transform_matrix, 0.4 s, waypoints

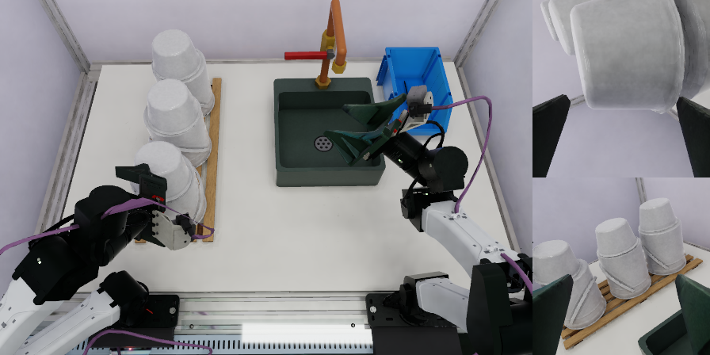R 292 -133 323, 54 77 33, 84 -48 -26, 86. L 193 247 244, 81 -32 -49, -47 17 -87, 87. Camera -171 1 943, 48 1 -88, 0 -100 -1
right matrix: 0.042 0.841 0.540 0.292 -0.416 -0.476 0.775 -0.133 0.908 -0.257 0.330 0.323; gripper: 0.086
left matrix: -0.364 -0.466 0.806 0.193 -0.931 0.166 -0.324 0.247 0.017 -0.869 -0.495 0.244; gripper: 0.087

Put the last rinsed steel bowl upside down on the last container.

right matrix: 0.055 0.837 0.544 0.292 -0.419 -0.475 0.774 -0.133 0.906 -0.270 0.324 0.322; gripper: 0.087
left matrix: -0.358 -0.501 0.788 0.180 -0.934 0.188 -0.305 0.253 0.005 -0.845 -0.535 0.234
